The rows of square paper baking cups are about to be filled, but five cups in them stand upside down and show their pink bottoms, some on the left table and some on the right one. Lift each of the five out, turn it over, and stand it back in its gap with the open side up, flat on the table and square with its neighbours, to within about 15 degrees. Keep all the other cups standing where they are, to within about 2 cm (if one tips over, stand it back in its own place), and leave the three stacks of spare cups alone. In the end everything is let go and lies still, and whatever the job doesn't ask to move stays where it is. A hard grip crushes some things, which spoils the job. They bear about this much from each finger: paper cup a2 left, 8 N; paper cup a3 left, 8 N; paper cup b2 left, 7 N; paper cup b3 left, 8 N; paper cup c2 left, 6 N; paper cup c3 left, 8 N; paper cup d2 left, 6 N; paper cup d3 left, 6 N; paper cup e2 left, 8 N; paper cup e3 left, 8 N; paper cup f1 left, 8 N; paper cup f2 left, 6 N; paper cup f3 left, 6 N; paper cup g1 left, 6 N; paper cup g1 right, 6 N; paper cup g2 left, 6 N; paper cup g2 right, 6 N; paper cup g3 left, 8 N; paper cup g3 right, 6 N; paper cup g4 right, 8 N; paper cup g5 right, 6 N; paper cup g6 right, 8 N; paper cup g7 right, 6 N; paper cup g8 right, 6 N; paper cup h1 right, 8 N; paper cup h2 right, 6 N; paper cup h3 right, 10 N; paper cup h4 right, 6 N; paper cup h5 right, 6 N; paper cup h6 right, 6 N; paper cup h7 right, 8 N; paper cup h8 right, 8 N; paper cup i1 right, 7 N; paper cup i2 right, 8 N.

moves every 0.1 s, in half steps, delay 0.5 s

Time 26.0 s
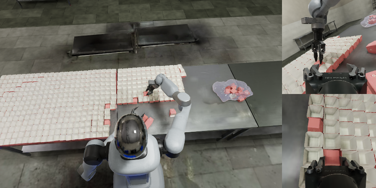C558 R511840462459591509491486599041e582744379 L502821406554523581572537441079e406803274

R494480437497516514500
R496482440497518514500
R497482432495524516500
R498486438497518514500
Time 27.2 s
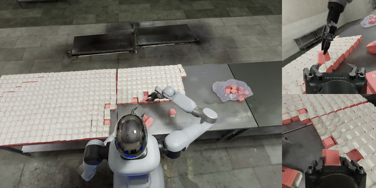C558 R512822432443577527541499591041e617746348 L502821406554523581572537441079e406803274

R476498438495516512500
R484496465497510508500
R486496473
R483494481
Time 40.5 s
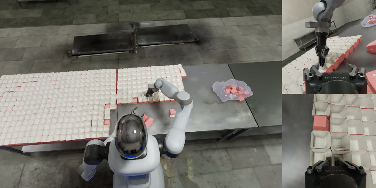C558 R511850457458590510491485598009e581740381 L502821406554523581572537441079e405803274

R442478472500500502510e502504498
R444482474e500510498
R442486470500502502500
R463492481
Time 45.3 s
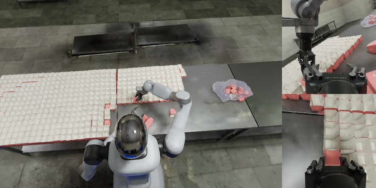C558 R485839444459591510492485599041e580738381 L502821406554523581572537441079e405803274

R526482466497518514500
R533476456495526518500
R534486466495520512500e551490453
R527486462497518514500e547488453
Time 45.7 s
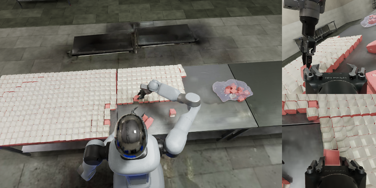C558 R492827439450585517515489598041e596736373 L502821406554523581572537441079e405803274

R535480456497526518500
R535490464495520512500
R521490457495518514500
R523480451497526518500
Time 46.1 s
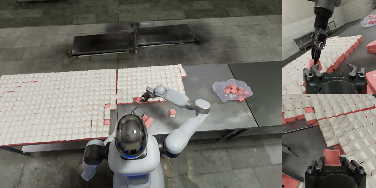C558 R499824433446581522530495595041e609738362 L502821406554523581572537441079e405803274

R527492458497520512500
R503492454497518512500
R493488455497522516500e523494459
R495494450495518514500e521492463
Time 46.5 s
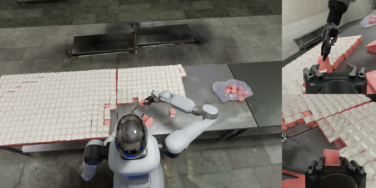C558 R504821426441576529545500590041e618738351 L502821406554523581572537441079e405803274

R489496461498508506500
R482492471
R480492477
R483494481
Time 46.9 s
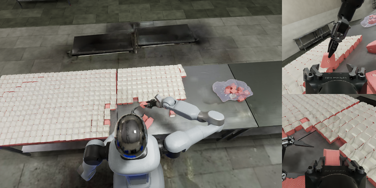C558 R508820417440571537559508580041e624738341 L502821406554523581572537441079e405803274

R487496485
R489498487
R491498489
R489496489
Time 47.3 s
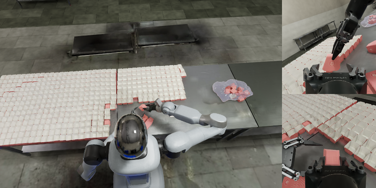C558 R506820412440570539562510578041e625737338 L502821406554523581572537441079e405803274

R489496489
R489496489
R494498494
R496498498
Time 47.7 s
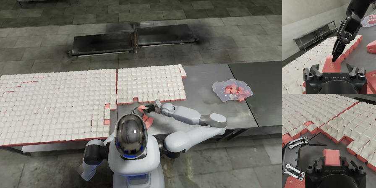C558 R504819409440570539562510578041e625738338 L502821406554523581572537441079e405803274

hold
hold
L502500500500500500464
L504502500500500500464
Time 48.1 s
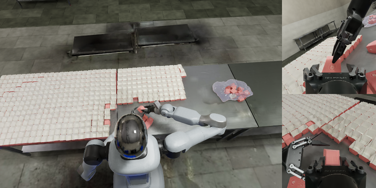C558 R503819407440570539561510578041e625738338 L502821406554523581572537441079e405803274

L504502500500500500473
L500502502500500500491
hold
hold
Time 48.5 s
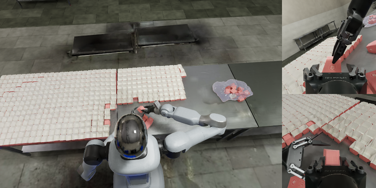C558 R503819407440570539561510578041e625738338 L502821406554523581572537441075e405803274

R500498500500500500508
R500498500500500500508
R508480499500500500506
R516468499
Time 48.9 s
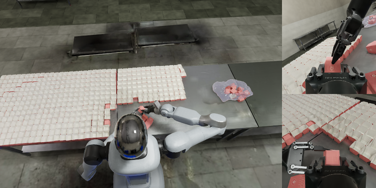C558 R503819407440570539561510578041e625738338 L503821406554523581572537441046e406803274

R514470503
R504478494500500500467
R497482484500500500467
R497482486502500500476
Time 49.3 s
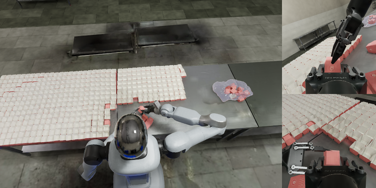C558 R503818406440570538561511578048e626737337 L503822406554523581572537441046e406803274

R499488488500500500493
R501490492e502484498
R500490494e502484500
R501492492
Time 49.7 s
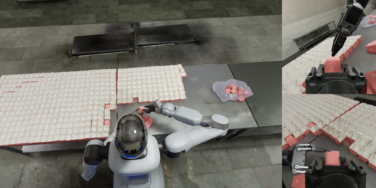C558 R504813405439570538561511578022e627735335 L503822406554523581572537441046e406803274

R501492492
R503492492
R502496496
L500500500526512536500
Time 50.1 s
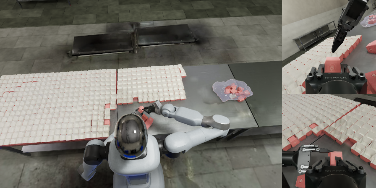C558 R503811403439570538561511578016e627734334 L503822406554523581572537441046e406803274

L500500500551522572500
L502500498558526584500
L504502494558526584500
Re500486504 L504502496559526582500
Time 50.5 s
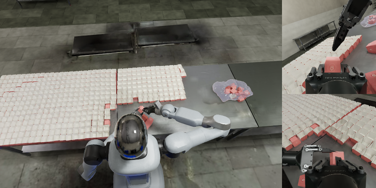C558 R503810401439570538561511578016e628733334 L503822406554523581572537441046e403802276

Re500486504 L504504496557526582500
L502506498556526584500
L500504498556526584500e473476546
L500504498558526584500e479480539
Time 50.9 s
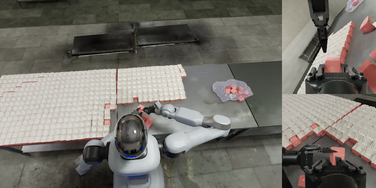C558 R503810401439570538561511578016e628733334 L503821406555522580526588459046e393798287

L500506496556526584500
L500506498556524584500
L500504498557526582500
L500506496557526582500
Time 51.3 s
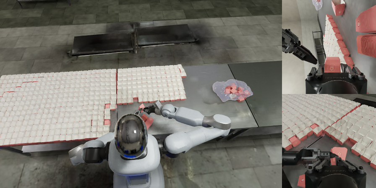C558 R503810402439570538562511578016e628732334 L503822406557522579462593501046e384792300

L498506500558526584500
Re500488504 L502506496557526582500
Re500486506 L498504498557524582500e489472541
L498504498533514548500
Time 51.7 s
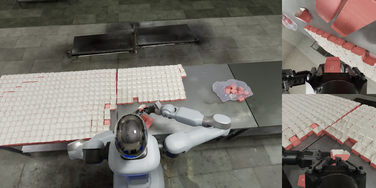C558 R503810401439570538561511578016e628731334 L503822406558524578422544544046e380787309

L498504500507504513500
L498504498
L500504498
L500504498
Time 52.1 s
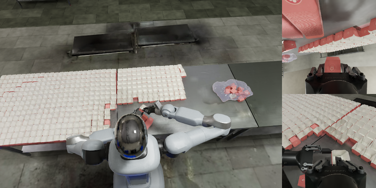C558 R503810401439570538561511578016e628730335 L503823406557525578428470562046e378783317

hold
hold
hold
hold
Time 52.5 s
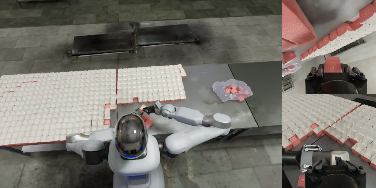C558 R503810401439570538561511578016e628730335 L502822406557525578430464562046e377781319

R494518504
R485536507
R486546505
R488546505 Le496482528
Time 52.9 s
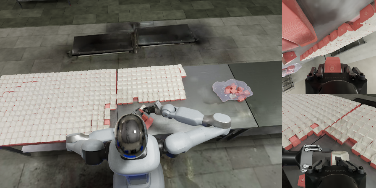C558 R503810401439570538562511578016e627730336 L502823406557526578430464562046e377781319

R496530504500500500489 Le496478536
R502516502500500498489 L500496502
R502506500500500498493
R502504500
R502504500 L500500500500500500534
